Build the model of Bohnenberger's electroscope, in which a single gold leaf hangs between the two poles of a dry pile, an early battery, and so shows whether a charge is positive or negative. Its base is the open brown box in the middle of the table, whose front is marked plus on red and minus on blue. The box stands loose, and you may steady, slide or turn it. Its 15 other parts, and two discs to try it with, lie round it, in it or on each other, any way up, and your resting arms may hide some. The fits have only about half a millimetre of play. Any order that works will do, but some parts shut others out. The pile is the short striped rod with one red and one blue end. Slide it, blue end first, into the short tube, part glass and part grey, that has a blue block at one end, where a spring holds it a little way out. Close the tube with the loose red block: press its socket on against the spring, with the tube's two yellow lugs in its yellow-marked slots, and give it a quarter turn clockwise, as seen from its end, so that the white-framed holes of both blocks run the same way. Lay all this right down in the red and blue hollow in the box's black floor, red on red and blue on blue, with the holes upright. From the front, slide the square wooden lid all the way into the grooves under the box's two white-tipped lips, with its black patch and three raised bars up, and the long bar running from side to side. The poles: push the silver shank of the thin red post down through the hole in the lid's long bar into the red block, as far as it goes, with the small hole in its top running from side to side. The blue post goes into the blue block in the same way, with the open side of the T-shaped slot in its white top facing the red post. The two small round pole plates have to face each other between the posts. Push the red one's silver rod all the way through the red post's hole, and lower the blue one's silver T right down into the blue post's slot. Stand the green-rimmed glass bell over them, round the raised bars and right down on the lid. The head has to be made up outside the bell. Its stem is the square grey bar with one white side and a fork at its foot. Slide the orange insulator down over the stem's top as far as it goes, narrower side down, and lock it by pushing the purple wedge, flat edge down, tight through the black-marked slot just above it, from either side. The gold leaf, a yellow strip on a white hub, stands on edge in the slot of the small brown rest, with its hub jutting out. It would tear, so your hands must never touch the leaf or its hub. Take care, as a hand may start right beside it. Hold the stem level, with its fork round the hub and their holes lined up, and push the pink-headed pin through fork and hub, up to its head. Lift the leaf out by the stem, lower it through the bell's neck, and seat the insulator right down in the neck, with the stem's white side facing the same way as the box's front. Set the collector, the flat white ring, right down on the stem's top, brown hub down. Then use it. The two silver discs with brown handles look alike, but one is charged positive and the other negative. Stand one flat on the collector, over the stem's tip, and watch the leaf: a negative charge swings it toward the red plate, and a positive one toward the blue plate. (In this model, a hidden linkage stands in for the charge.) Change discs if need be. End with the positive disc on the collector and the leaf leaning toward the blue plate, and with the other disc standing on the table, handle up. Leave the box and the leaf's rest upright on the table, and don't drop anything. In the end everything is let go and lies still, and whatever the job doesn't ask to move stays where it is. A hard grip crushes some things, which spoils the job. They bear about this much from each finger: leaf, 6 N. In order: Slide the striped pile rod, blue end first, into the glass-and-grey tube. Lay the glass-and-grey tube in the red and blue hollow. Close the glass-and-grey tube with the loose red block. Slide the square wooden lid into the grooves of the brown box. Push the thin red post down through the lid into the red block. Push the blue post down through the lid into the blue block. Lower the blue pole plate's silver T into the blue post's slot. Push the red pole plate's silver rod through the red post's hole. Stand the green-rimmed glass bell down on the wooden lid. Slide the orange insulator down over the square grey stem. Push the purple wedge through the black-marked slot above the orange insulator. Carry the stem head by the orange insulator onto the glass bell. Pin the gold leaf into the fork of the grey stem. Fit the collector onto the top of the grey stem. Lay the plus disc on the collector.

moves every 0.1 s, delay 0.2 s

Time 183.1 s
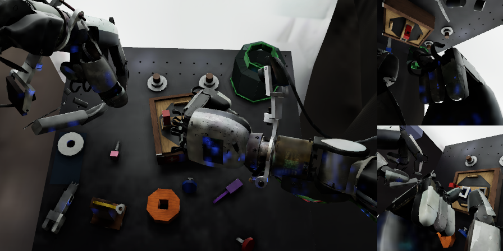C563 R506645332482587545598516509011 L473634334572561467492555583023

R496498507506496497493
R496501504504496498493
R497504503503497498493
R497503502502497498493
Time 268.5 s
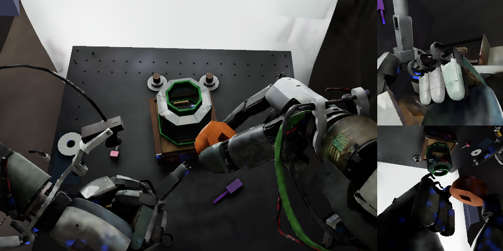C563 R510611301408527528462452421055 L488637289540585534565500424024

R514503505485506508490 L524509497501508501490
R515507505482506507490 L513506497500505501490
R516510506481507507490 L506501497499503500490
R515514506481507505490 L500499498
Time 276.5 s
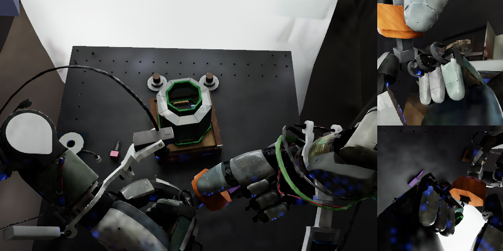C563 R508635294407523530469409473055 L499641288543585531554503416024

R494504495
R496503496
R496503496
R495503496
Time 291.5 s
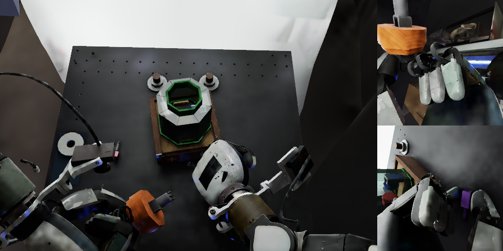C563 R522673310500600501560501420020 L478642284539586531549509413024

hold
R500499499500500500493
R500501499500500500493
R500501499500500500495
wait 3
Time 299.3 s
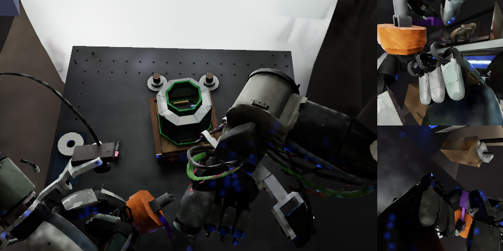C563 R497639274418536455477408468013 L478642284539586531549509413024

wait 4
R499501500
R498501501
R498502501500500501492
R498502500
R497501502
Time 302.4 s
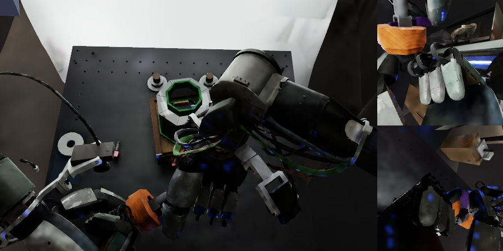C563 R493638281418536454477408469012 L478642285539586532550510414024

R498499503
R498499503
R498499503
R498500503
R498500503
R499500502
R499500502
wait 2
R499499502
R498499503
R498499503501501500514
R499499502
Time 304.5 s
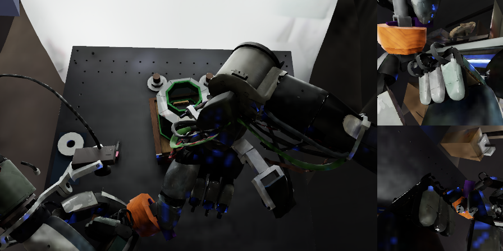C563 R492638284417535457478408467011 L478642283540587530548509413024

hold
hold
R500500500500500500511
R500500500500500500511
R500500499500499500507
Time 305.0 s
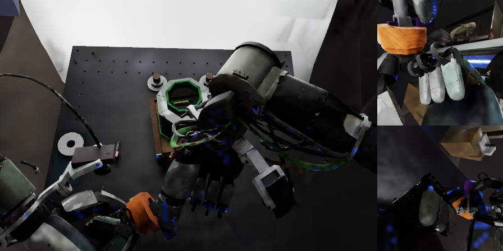C563 R492638284417535457478408467011 L478642283539587531548509413024

R500500499500499500506
R500500500500500500505
hold
hold
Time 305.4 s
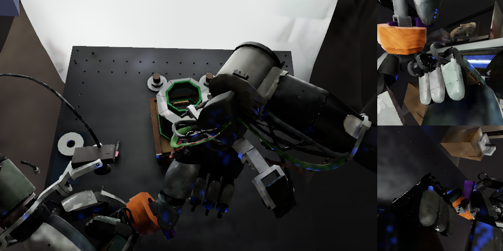C563 R492638284417535457478408467015 L478642283539587531548509413024

R501501500500500500512
R502502501500500500512
R504500503500500500518
R506499504500500500515
R508497506499501500525
R509495508499501499521
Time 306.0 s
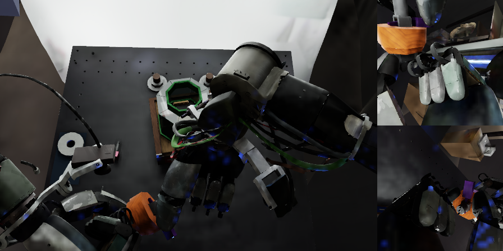C563 R492638284417535456479408466025 L478642283539587531548509413024

R507492511503503505532 L501498500499498499490
R503488513507504511526 L502495501498496497490
R502485514508504514527 L504492502497494496490
R501484514507503513520 L503491502496492495490
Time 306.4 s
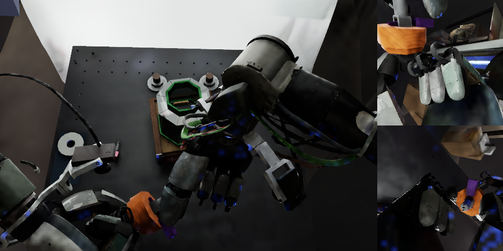C563 R495636286416533458481408465049 L478642284540586531550508414024

R499483515506502512514 L504489502495491494490
R498483516506501512509 L504489502495490494490
R495484515505500512507 L504489502495490494490
R494485514504501512505 L504489502494490494490
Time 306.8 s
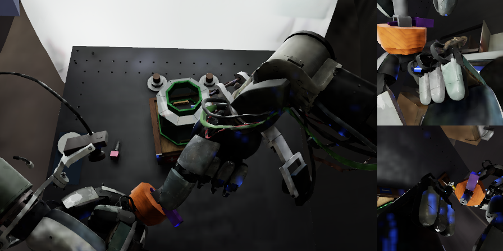C563 R494630291410523462496410456066 L481638285543585530560498420024

R493487512504502513500 L504490501494491494490
R492489510504503513500 L504490501495491494490
R493493507504504513500 L503492500497493496490
R493496503504503512500 L502494500498495497490
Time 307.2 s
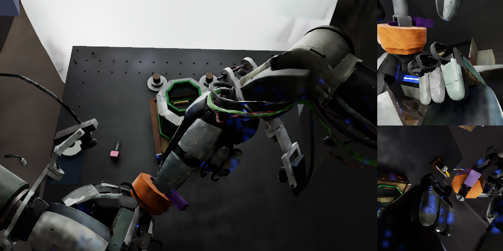C563 R491625296407509464511414450068 L483633286546584529569486429024

R496499500503503509500 L501496499498497498490
R496501499503504509500 L501497499498498498490
R495502498504505511500 L501498499
R495502497504506512500 L501498499500499499490
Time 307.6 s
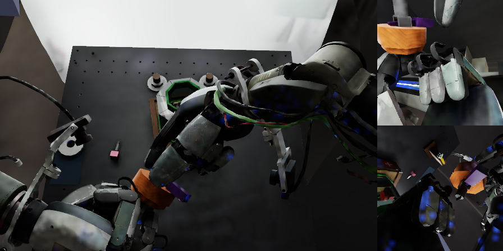C563 R488623297405497468521420445068 L484631286548583529573480435024

R498502497502504507500
R501502498
hold
hold
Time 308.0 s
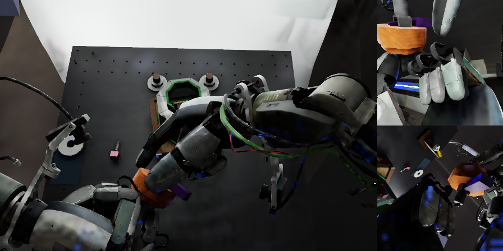C563 R486623296405488473527425440068 L484630287548583529574479436024

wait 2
R502502498500500499500
R502504497499500498500
R503506495
R503506495499500497500
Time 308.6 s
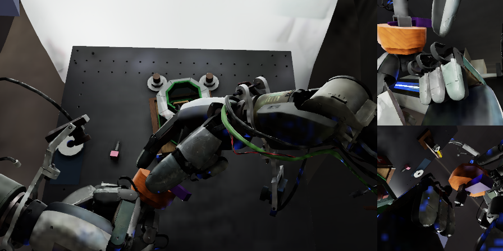C563 R487623296404488473527425440068 L484630286548583529574479436024

R503505495
R502504495
R501504495
R501505495
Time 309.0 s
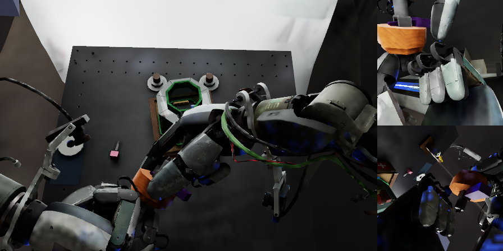C563 R487625294404490473525423441068 L484630286548583529574479436024

R501503497
hold
hold
hold
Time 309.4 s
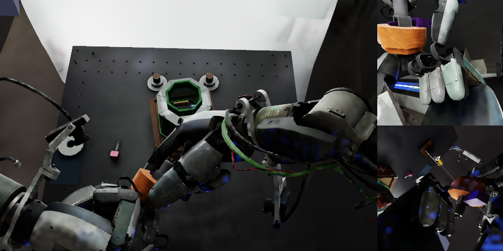C563 R487626293404490473525423441068 L484630286548583529574479436024

R500501500500500500496
R501501500
R501501499500500500493
R500500499500500500494
R500500499500500500492
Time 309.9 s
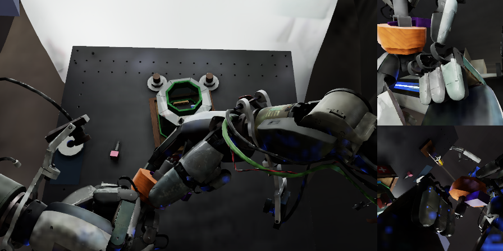C563 R488627293404490473524423441068 L484630286548583529574479436024

R500501499500500500494
hold
hold
hold
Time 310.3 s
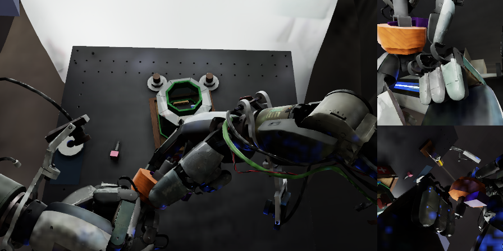C563 R488627292404490473524423441060 L484630286548583529574479436024

hold
R500500500500500500460
R500500500500500500460
R500500500500500500460
R500500500500500500460
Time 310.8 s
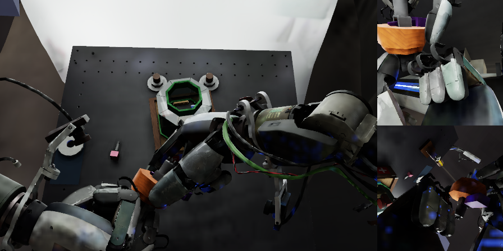C563 R488627292404490473524423441055 L484630286549582529574479436024

R500500500500500500460
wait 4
L500500500500500500509
hold
hold
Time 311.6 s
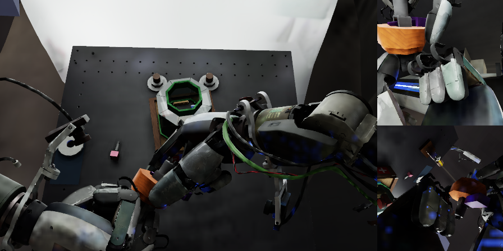C563 R488627292404490473524423441055 L484630286549582529574479436024

hold
hold
L500500500500500500514
hold
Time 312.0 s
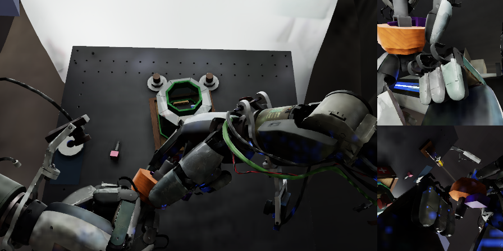C563 R488627292404490473524423441055 L484630286549582529574479436024

L499500500500500500496
hold
hold
hold
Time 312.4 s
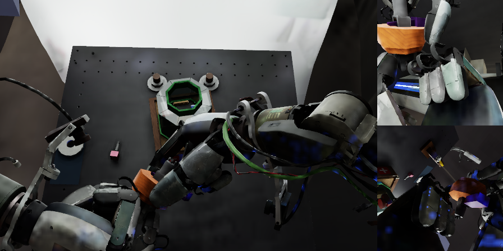C563 R488627292404491473524423441055 L484630286549582529574479436027

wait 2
L500500500500500500508
L500500500500500500508
L500499499500500500511
L500498499500500500510
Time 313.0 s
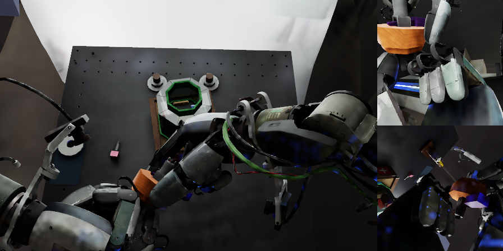C563 R488627292404490473524423441055 L484630286549582529574479436026

L500499500500500500508
L500499499500500500506
L501499499500500500505
L501499499500500500505
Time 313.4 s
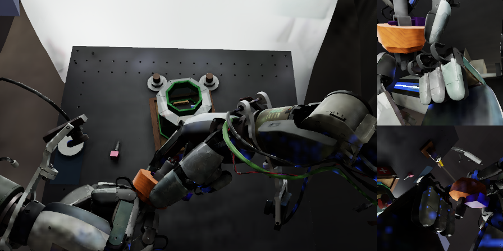C563 R488627292404490473524423441055 L483630286548582529574479436031

hold
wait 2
L499498499
L497495497
R500501500497502500490 L494489494
